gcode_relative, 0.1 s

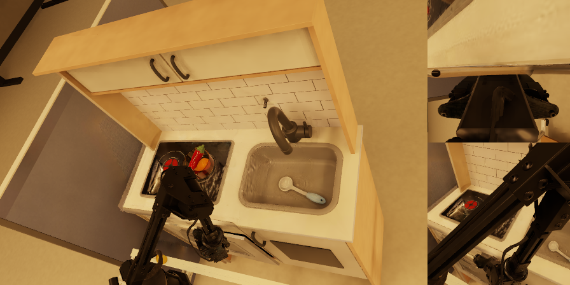R 169 8 11, 35 66 -66, 2 -71 -70, 48. Camera 8 -497 813, 41 54 -74, 28 -84 -46

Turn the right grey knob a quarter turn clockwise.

G91 G1 X-4.6 Y-5.8 Z9.0 A-0.4 B-0.2 C0.3 S48.8
